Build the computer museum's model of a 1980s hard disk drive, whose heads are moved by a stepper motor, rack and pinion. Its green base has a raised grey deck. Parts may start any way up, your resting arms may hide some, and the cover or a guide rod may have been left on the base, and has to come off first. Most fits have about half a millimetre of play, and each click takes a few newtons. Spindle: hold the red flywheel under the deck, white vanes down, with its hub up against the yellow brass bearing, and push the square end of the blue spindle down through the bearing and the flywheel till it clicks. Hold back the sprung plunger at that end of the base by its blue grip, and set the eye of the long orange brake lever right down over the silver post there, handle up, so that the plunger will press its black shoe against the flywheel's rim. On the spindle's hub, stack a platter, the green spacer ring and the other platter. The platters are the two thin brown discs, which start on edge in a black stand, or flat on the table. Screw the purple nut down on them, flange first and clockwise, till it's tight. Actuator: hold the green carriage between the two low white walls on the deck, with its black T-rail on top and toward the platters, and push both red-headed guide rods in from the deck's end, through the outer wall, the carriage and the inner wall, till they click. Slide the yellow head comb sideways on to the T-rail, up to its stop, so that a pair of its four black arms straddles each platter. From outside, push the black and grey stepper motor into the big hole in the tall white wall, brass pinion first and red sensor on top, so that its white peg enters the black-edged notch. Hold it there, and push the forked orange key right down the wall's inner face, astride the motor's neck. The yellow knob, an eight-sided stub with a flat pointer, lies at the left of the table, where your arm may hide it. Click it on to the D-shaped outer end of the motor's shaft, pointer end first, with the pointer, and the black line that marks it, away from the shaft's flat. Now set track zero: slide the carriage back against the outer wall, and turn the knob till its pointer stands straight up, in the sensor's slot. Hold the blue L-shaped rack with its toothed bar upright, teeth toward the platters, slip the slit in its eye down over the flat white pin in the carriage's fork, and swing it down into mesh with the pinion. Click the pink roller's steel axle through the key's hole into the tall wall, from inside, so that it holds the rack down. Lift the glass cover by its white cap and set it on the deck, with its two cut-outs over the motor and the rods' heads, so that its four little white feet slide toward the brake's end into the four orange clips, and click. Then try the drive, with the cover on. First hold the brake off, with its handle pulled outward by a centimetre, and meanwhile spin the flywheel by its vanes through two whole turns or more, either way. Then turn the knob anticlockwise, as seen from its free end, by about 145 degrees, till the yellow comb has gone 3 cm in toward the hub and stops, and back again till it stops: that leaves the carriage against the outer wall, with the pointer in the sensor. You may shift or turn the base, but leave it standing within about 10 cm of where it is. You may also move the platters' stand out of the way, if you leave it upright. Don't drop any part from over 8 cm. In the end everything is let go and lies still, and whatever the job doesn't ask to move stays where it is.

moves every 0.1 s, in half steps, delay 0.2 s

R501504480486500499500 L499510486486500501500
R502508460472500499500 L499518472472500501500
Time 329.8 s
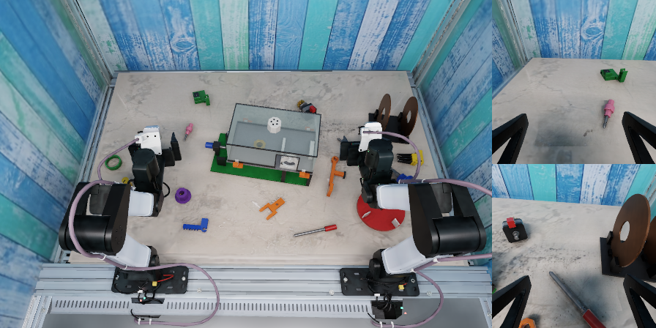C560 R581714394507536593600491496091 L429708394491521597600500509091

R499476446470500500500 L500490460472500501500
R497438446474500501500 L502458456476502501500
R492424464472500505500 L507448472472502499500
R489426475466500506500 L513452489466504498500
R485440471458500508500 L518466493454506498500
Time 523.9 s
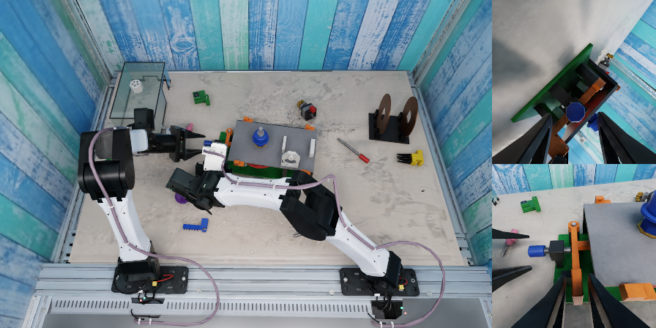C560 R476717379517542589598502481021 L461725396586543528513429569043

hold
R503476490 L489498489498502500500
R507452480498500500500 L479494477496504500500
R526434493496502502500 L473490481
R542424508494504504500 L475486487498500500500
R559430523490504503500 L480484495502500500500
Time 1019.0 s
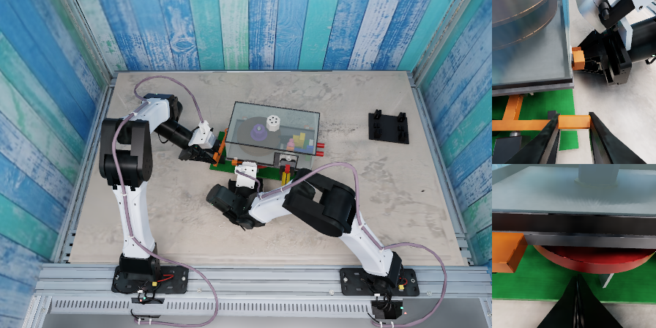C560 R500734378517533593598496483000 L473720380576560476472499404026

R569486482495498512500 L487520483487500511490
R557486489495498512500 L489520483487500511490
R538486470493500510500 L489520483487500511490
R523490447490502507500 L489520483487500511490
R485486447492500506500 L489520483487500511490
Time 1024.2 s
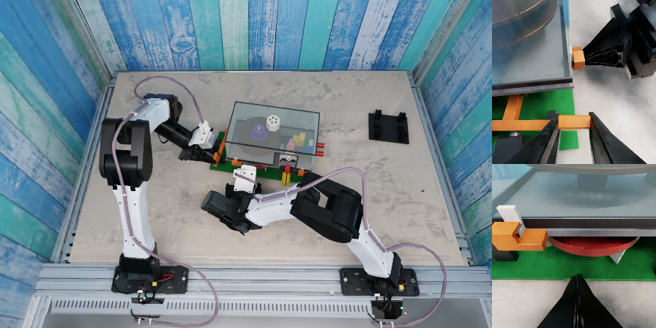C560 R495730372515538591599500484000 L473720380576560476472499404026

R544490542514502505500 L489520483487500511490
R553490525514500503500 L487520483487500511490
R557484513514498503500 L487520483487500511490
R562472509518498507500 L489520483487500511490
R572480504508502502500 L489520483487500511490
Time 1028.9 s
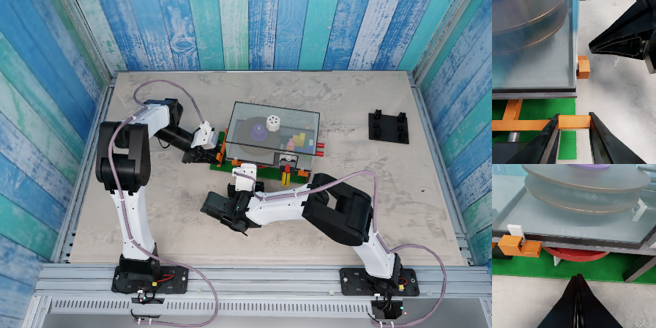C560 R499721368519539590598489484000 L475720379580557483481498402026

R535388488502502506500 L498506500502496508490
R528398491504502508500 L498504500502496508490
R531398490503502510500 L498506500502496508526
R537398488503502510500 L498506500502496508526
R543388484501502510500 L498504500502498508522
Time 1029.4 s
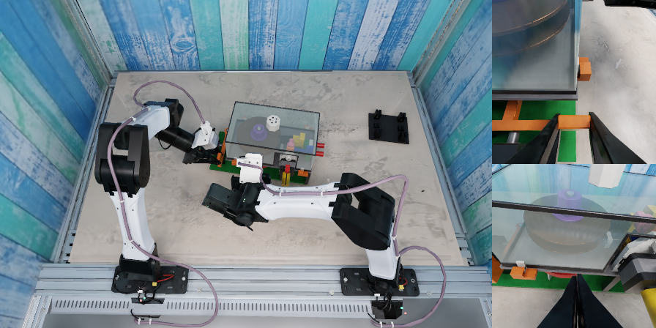C560 R503706366519539590598489484000 L476720379580557484482497402027

R535400488503502512500 L502494502506500502500
R538402498505504518500 L502488500506502500500
R546406504505508522500 L498484496506502498500
R556400511505510526500 L494482492504504498500
R565404527506516532540 L488476491
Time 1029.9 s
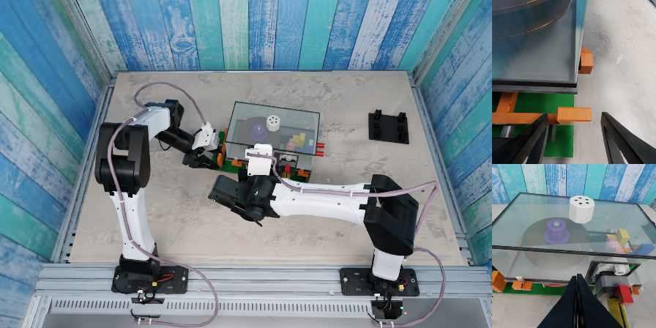C560 R508693364519538591598491484000 L475722379578560484484494401050

R574416548506522536540 L483472489502506498500
R575430558504524536540 L479466485500506498500
R554448543502516532521 L481466489
R548448539504514534514 L470458504
R550442539506514538500 L461452516508500498500
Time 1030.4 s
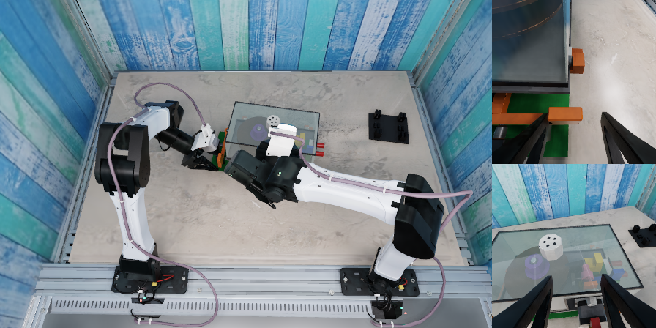C560 R520681371526537589596502472052 L474721377578560482482493402050

R560436547508516542500 L455446526510498499500
R548440539508512538500 L463460514506498498500
R546438534512512539500 L478470503
R550436533514512539500 L488480493
R564432537514514539500 L492480494
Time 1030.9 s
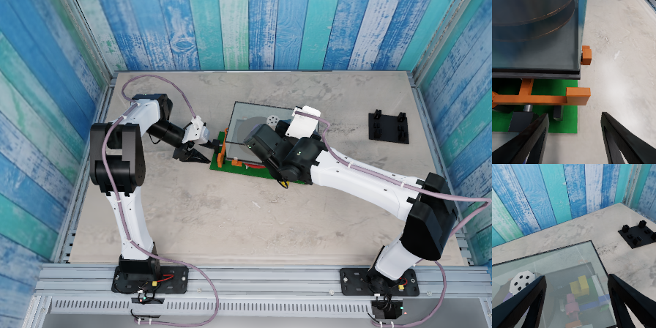C560 R532677379533539586591512460060 L468716382578561486484497401050

R556434531514512535500 L492480498
R555432527516510535500 L492482498
R555430525518510535500 L492484500
R569426530520512535500 L494488500
R559430523518510533500 L498490500
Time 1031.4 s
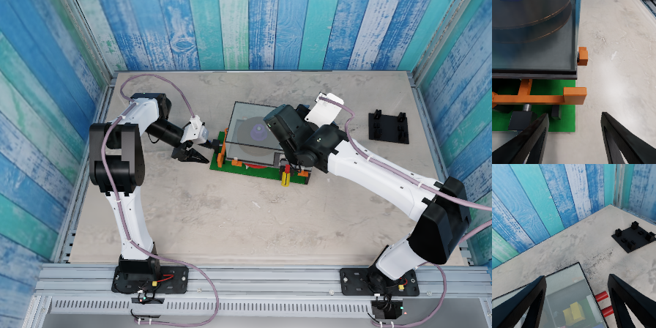C560 R543672385538539584584524451060 L468715381578561485483497401050

R557428519522508531500 L500494500
R557426517522508531500 L502496500
R571422518526512531500 L502496500
R559428513523510529500 L502496500
R558426509527508529500 L502496500
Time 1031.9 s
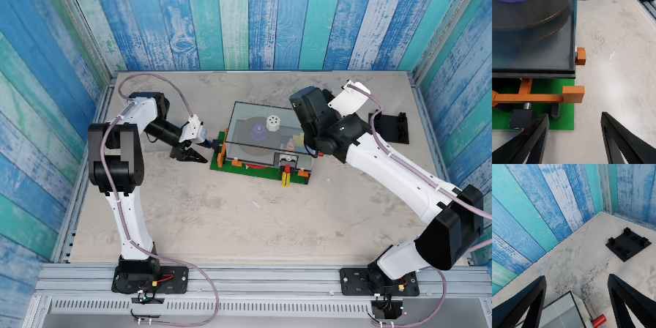C560 R557666390544538581575534443060 L467714381578560484483497402050

R560422505529508529500
R574418504533510530500
R560424501531506528500
R560432495531506524500
R561442489529506522500
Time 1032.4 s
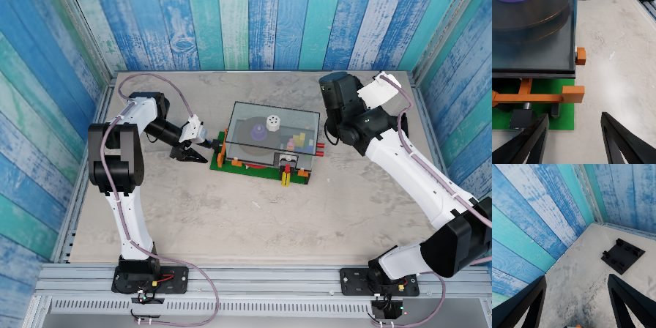C560 R571659392551535579564545438060 L467714381578560484483497402050

R567450485529506520500
R561458483527506519500
R537464488523500515500
R527468489519498513500
R523474489517498513500
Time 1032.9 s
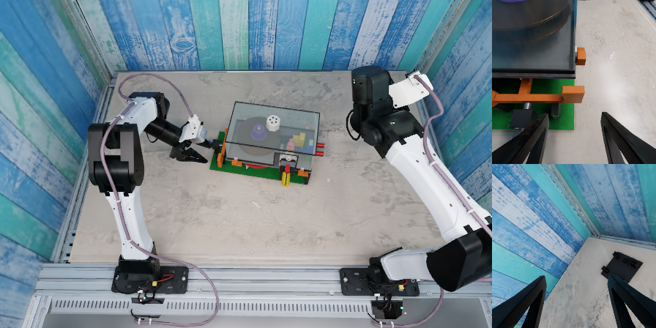C560 R584653390557530576554556437060 L467714381578560484483497402050

R525476485515498511500
R523476485515498511500
R519476485515498511500
R517476487515498511500
R517478487515496511500
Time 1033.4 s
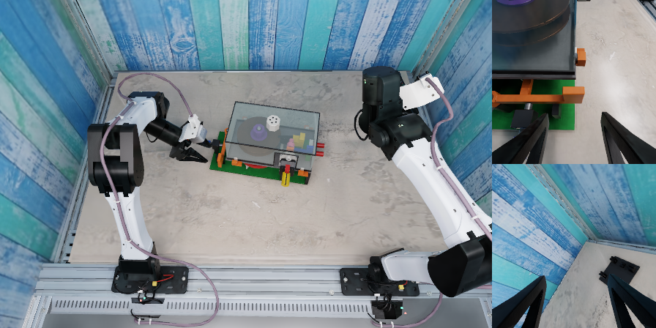C560 R589652388560529575551558436060 L467714381578561485483497402050

R517478487515498511500
R515478489516496509500
R506476492516494509500
R504476492516494509500
R500476494516494509500
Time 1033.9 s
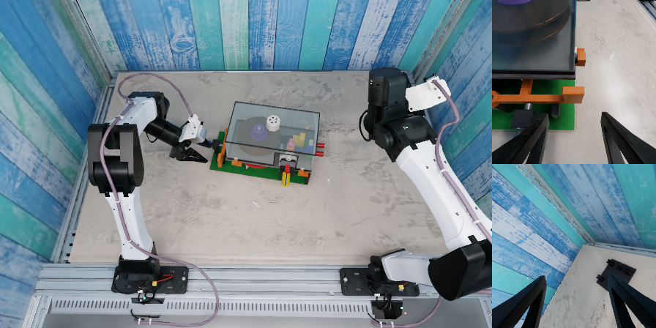C560 R593652387562529573549558435060 L467714381578561485483497402050

R500476494516494509500
R500476494516494509500
R500476494516494509500
R500476496514494509500
R500484500510496507500
R498496504504496504500
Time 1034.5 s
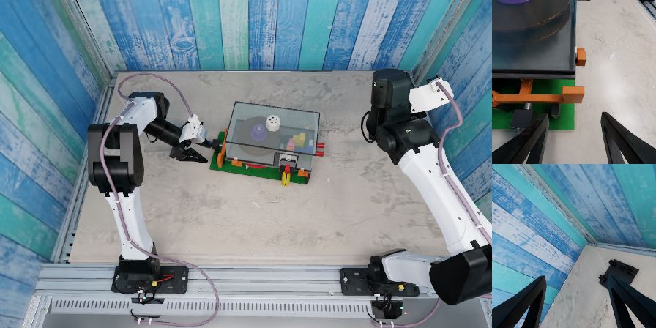C560 R593650386560527575549562438060 L467714381578561485483497401050

R496504504
R498504502
hold
hold
hold
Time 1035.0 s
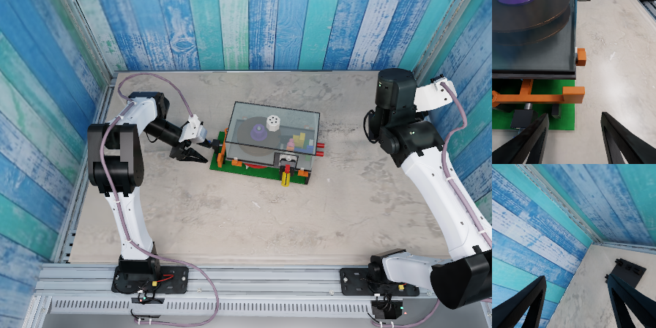C560 R593649386558526577548565441060 L467714381578560485483497401050

L507482518496492500460
L516462535494486502460
L525458563498484502468
L534460584506484500489
L539476590506486498500
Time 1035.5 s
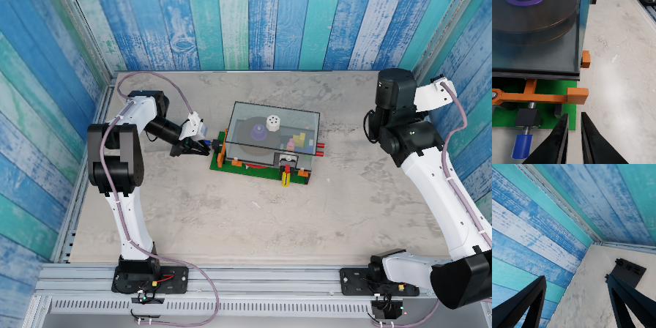C560 R593649386558526577548565441060 L467712383578561487487495401007

L529502566500490498500
L527534565498492500500
L525554563498494500500
L529558568502496500500
L527554565504498498500
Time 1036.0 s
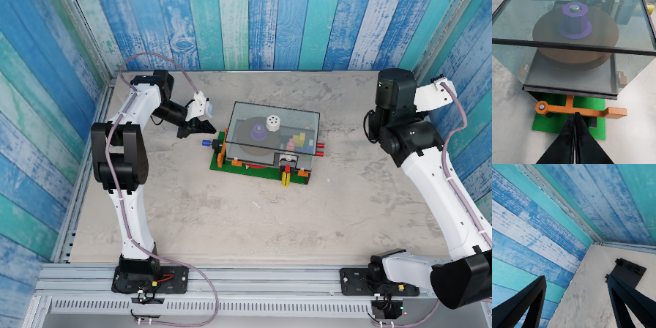C560 R593649386558526577548565442060 L472705395580561496495501400000

L521544555
L520540541
L519540525
L521542515500502500500
L519546511
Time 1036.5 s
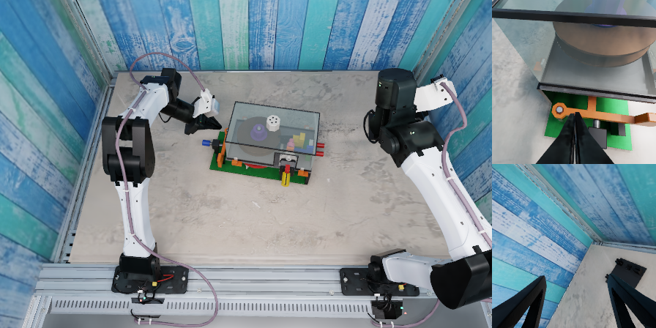C560 R593649386558526577548565442060 L476711403580560498496502400000

L518552507494502502500
L516556505492502502500
L514560503490504501500
L512556503492504502500
L510548503492502502500
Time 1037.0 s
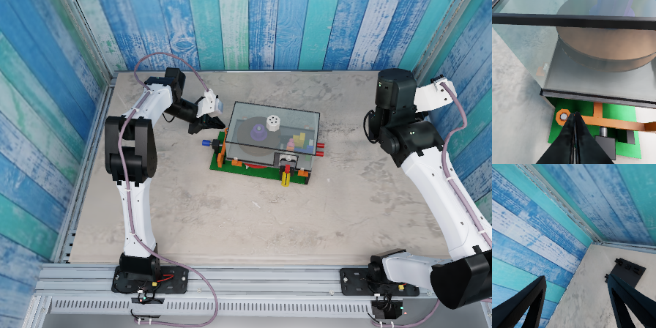C560 R593649386558527577548565441060 L478712404580560499496504400000

L510540505
L508536504
L508536504
L508536504
L506532502
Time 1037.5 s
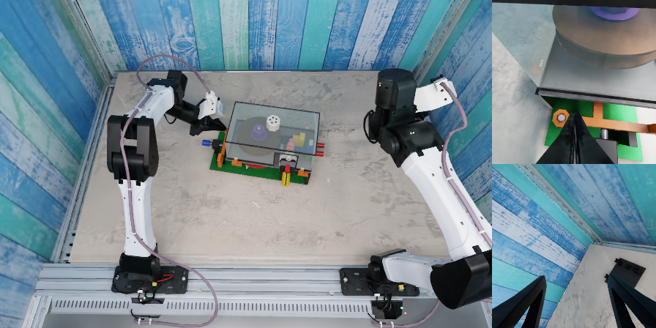C560 R593649386558527577548565441060 L479715404580560498495502400000

L504520502
L502504504
hold
hold
hold
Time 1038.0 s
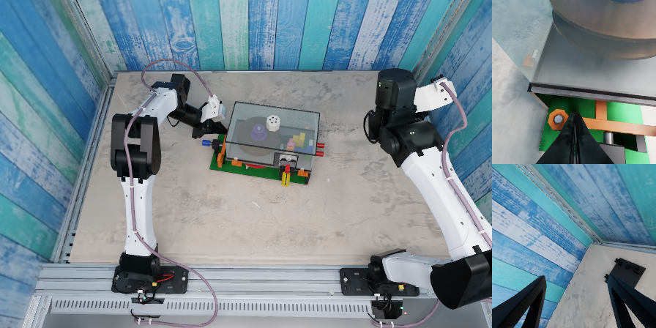C560 R593649386558527577548565441060 L480719404580560495495500400000

hold
L502504504
L504508506504500500500
L506514504
L506518500
L502520496
L498524492496500504500
L495526490494500506500
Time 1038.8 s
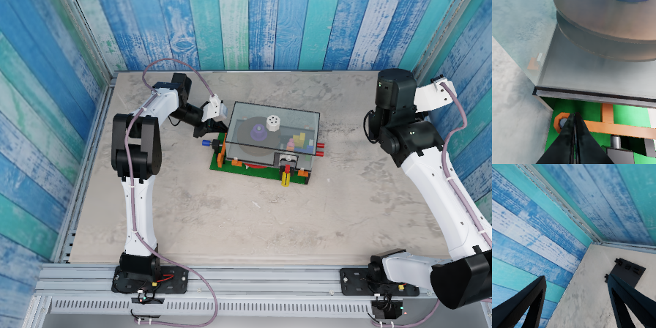C560 R593649386558527577548565441060 L481720405580560497495503400000

L493524490492500506500
L493526488492500508500
L493526488492500508500
L493522488494500508500
L493520488494500508500
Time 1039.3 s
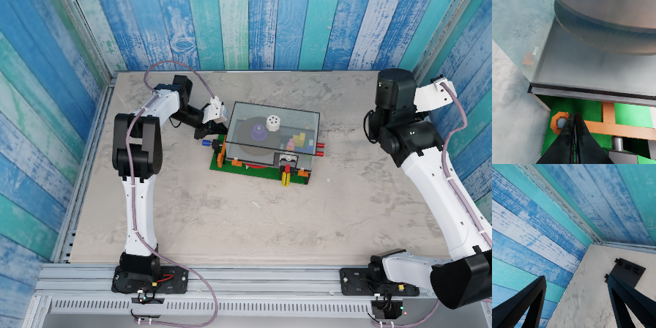C560 R593649386558527577548565441060 L481722405580560496494501400000

L493520488494500508500
L493520490494500508500
L493520488494500508500
L493520490494500508500
L493518490494500506500
L493518490494500506500
L493518490494500506500
L493518490496500506500
L493516490496500506500
L493516490496500506500
L493516490496500506500
L494496494496500502500
L494478496498500498500
L480454499
L468432500
L456398502514498503500
L446368505530494504500
L444360497546490506500
L450342489560488509500
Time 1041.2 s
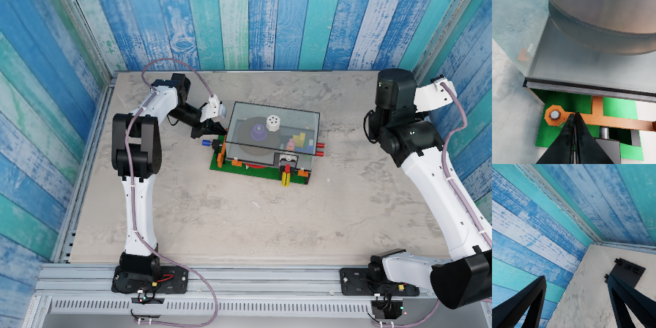C560 R593649386558527577548565441060 L477720403577564493494496400000

L465346488568486509500
L474358499573484512500
L496378500573484514500
L518386499573486518500
L534384496575486518500
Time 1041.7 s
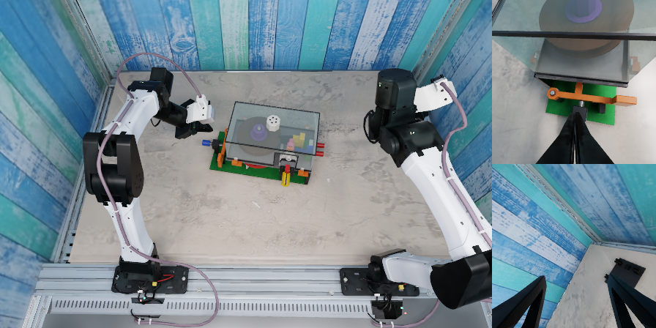C560 R593649386558527577548565441060 L469703395569572513500517401000

L544376494575486514500
L536368494578480508540
L528362493580476502540
L532372498580476500531
L538380504582478498507
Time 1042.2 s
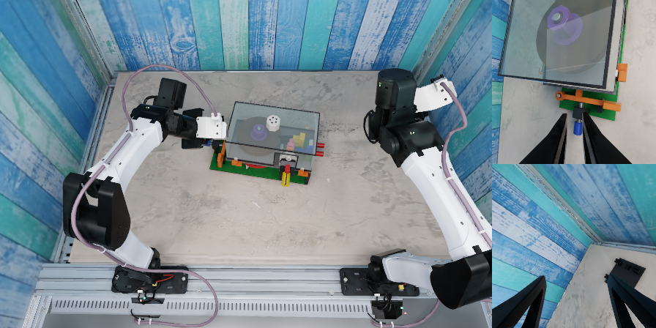C560 R593649386558527577548565441060 L475695385555575537498545411026

L549398513580478502500
L555410517580480504500
L556406511582478500500
L554398505584476496500
L547382488587472488500
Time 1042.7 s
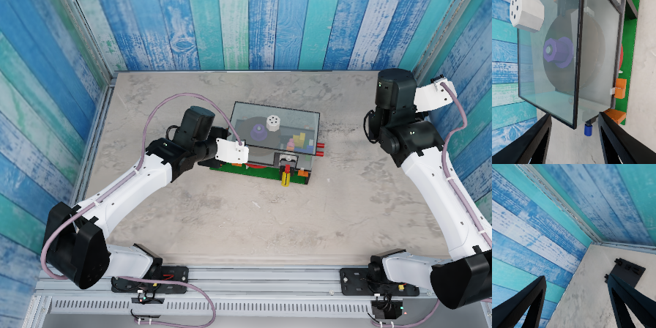C560 R593649386558527577548565441060 L485694376543568560491569428044

L541370478589470481500
L520368495574474472500
L522372499570474468500
L534376498570474468500
L557400487570480472500
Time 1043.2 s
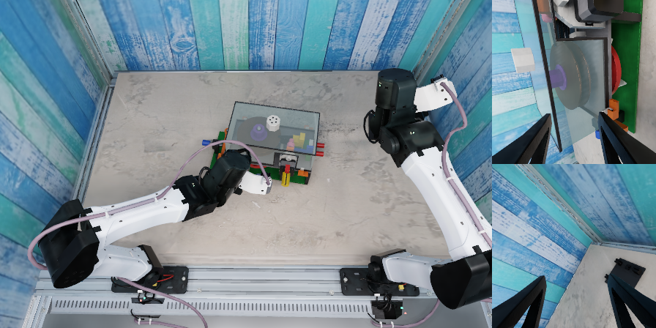C560 R593649386558527577548565441060 L495696367532549581482587454044

L567426489563482475500
L552442495557480475500
L545440488554480471500
L533444476550480467500
L526452467544480464500
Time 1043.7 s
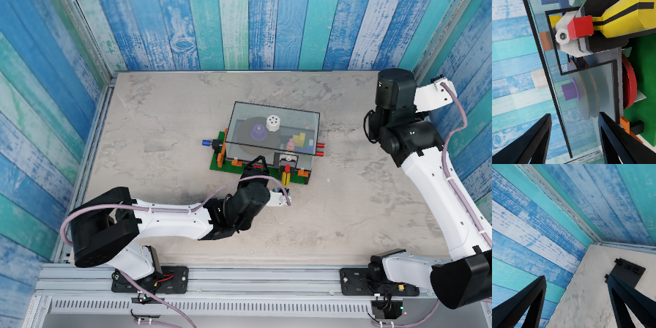C560 R593649386558527577548565441060 L506699362527526593477595480044

L515468477534482462500
L511472489526486459500
L506470498520488459500
L508466498516492459500
L508454498514494461500
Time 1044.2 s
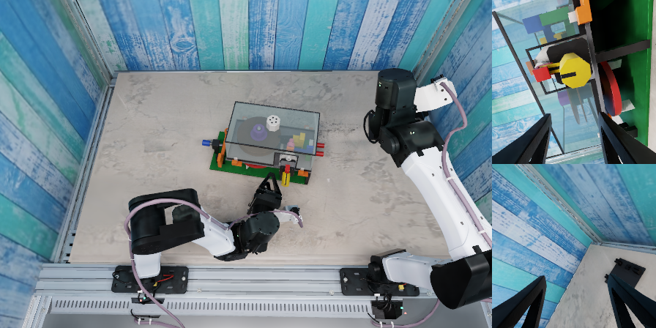C560 R593649386558527577548565441060 L511708356521510597474597496044

L512454501512496463500
L516456503510498464500
L520460503508498466500
L524458503508500466500
L528454503508500464500
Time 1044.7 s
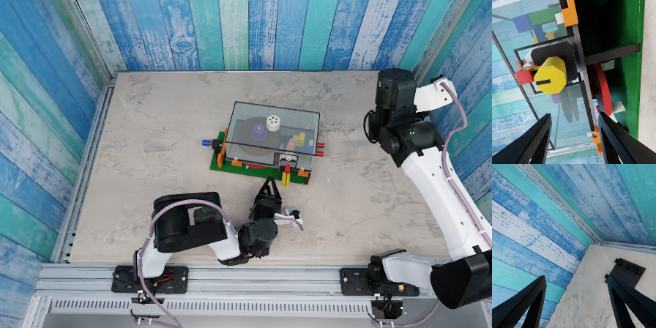C560 R593649386558527577548565441060 L511713356518506598477597498045

L530454506508500464500
L530454506508500466500
L528452503508500466500
L524448503508500466500
L522444503508500466500
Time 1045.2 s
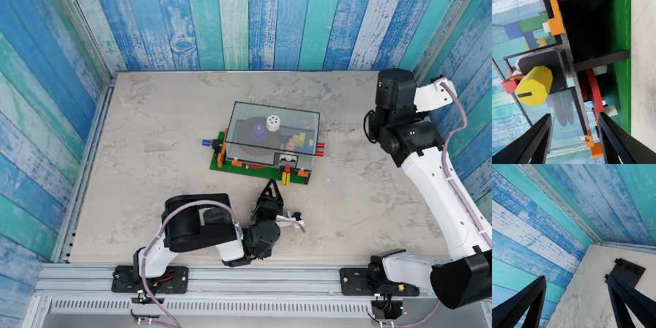C560 R593649386558527577548565441060 L513716356518506598477597498045

L520442503508500466500
L520442503508500466500
L520442503508502466500
L520444503508502468500
L518448503508502470500
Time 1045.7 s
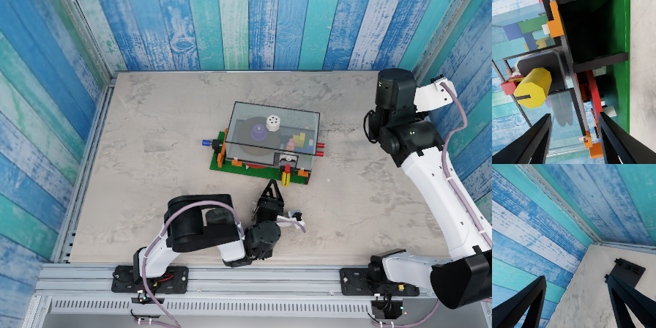C560 R593649386558527577548565441060 L513716356518505598478598499045

L512458503505502476500
L506470500503502484500
L502480500503502490500
L502484500502502492500
L502486500
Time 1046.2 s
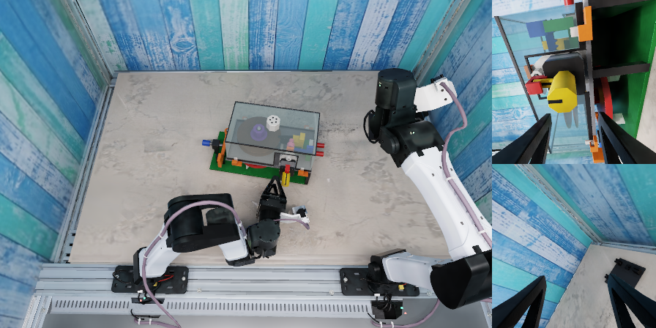C560 R593649386558527577548565441060 L515712356518501598488599501045

L502490500
L500494500
L500496500
hold
hold
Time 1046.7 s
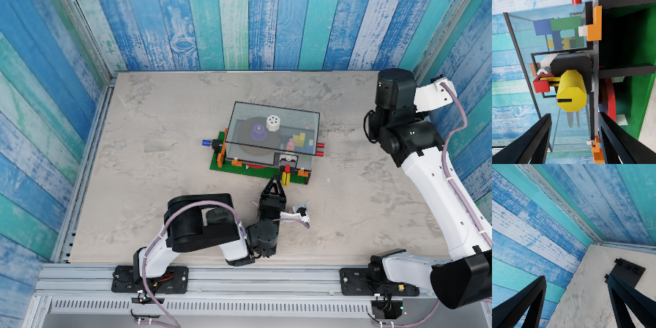C560 R593649386558527577548565441060 L515710356518499598492600502045

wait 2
L512502503
L522504503
L530506504498500502500
L528514503
L524526501495500510500
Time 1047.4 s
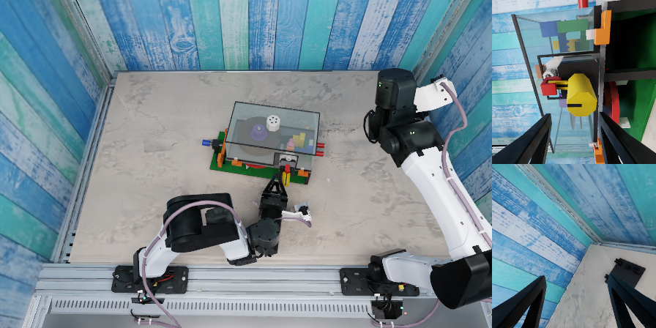C560 R593649386558527577548565441060 L517708357518498598495600503045

L520530499495502510500
L520528499496502508500
L522526499498502504500
L526524499
L524524499
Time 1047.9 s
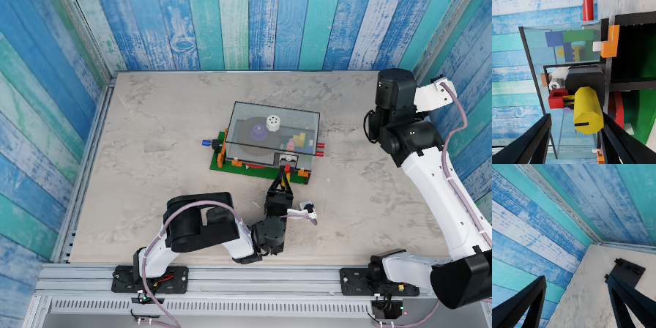C560 R593649386558527577548565441060 L520707357517499598494600503045

L520524499
L516522499
L514522497
L512522497
L504522498
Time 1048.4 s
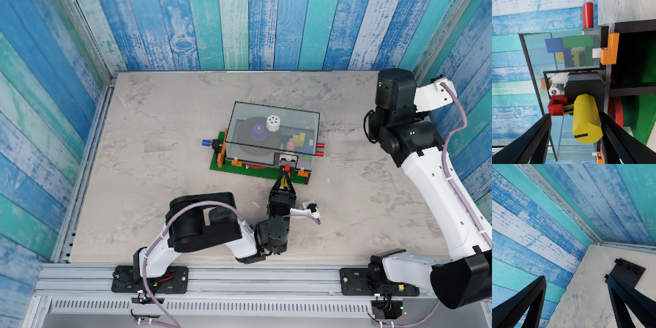C560 R593649386558527577548565441060 L522707358517498599494600503045

L500518500
L498514500
L498508502
L496508502
L496506502
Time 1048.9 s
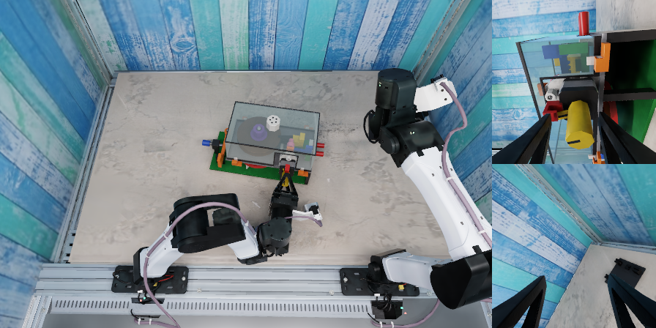C560 R593649386558527577548565441060 L523709357518499598494600502045

L496506502
L496506502
L496504502
L496504502
L496502500
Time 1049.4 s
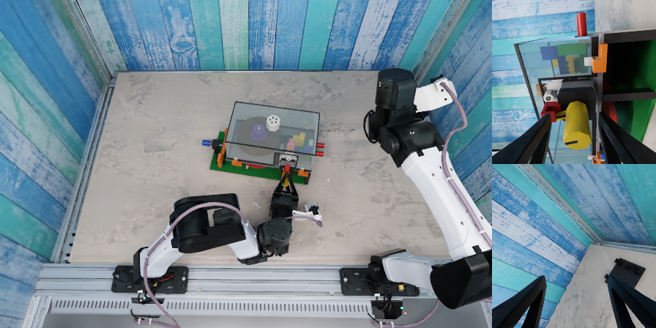C560 R593649386558527577548565441060 L524710357519499598493600502045

hold
hold
hold
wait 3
L500498500497500484483
L500498500494502468483
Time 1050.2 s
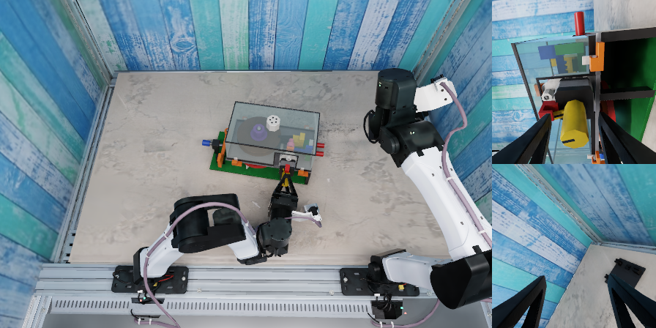C560 R593649386558527577548565441060 L523710357519500598493600502045

L500498502490502457490
L500498500490502453500
L500494500492502460500
L500492500494502468500
L500490502495502478490
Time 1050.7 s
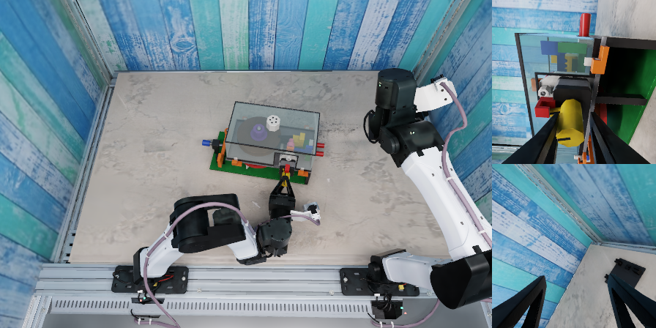C560 R593649386558527577548565441060 L523711357519500598510600498029

L502490500499502486490
L502492500498502492493
L500494500
L500494500
L500494500
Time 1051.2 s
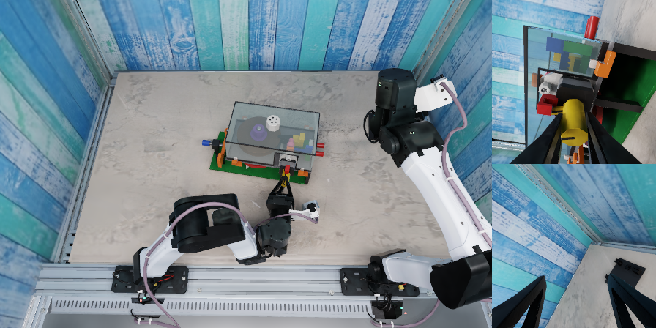C560 R593649386558527577548565441060 L523711357520500598520598496022

L500494500500502500479
L502494500
L502494500
L502494500
L502494500
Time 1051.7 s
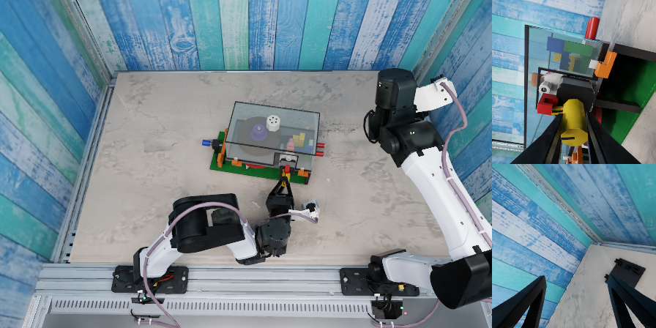C560 R593649386558527577548565441060 L523711357520500598521598495021

L502494500
L502496500
L502494500
L502496500
L502496500
L500496500
L500496500
L500496500
L500496500
L500496500
L500496500
L502496500
L500496500
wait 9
L500498500495500476490
L500498500490500453490
L500498500484500417490
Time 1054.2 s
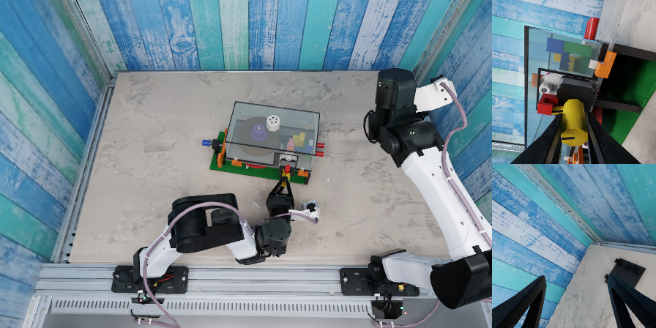C560 R593649386558527577548565441060 L523710357521501598521598495021

L500498500478500391490
L500498500472500372490
L500500502471500362490
L500500502469500358490
L500502500469500356490
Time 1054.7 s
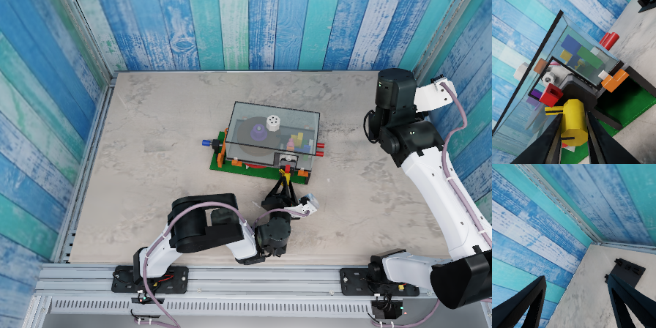C560 R593649386558527577548565441060 L523710357521500598565575486021

L502502500469500354490
L502502500469500354490
L502504500469500354490
L504504500469502354490
L504504500472502372490
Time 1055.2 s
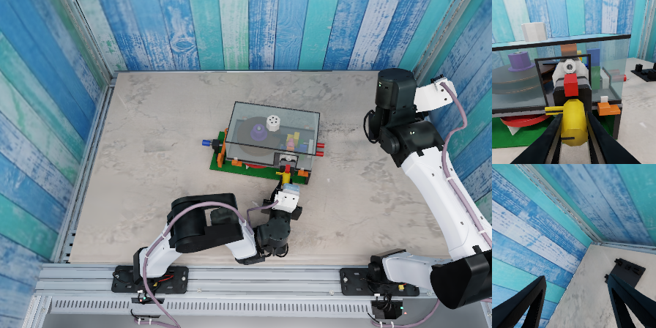C560 R593649386558527577548565441060 L523710357520500598598499480021

L506504500476502389490
L506504498481502409490
L506504498484502423490
L508502498487502439490
L508502498488502451490
